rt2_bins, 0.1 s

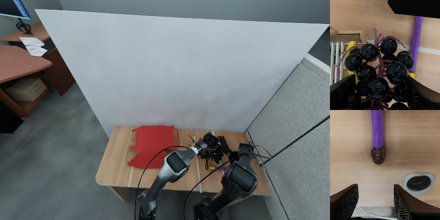R 250 -412 80, 0 -34 -94, 100 2 -1, 47. L 302 -233 103, 13 -36 -93, -98 -20 -6, 63. Camera -120 79 924, 69 3 -72, 8 -100 3

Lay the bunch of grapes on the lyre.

0 128 128 128 128 128 128 133 130 129 128 128 128 128 153
